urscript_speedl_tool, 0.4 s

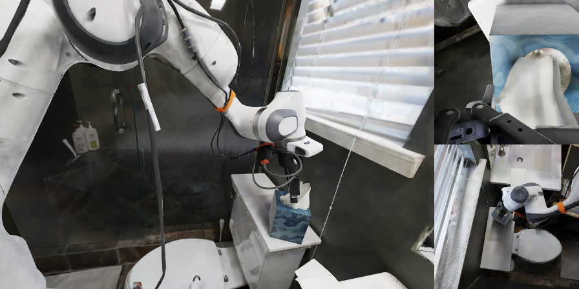R 291 367 496, 25 96 -8, 24 1 97, 87. Camera 558, 3 38 93, 100 -8 0

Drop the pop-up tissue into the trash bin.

speedl(in_tool([0.000, -0.001, 0.001, 0.00, 0.00, 0.00]), a=5)
rq_move(1)
